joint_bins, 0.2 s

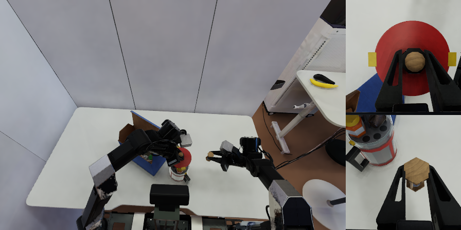R joints 3 87 -54 19 52 -46, 281 -185 153, 33 80 -50, 92 -39 0, 25. L joints -53 121 -137 69 -11 18, 248 -41 206, 16 -58 -80, -96 -27 0, 28. Camera -45 -3 853, 62 1 -78, 5 -100 3

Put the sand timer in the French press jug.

138 129 119 143 132 117 37 128 128 128 128 128 128 46
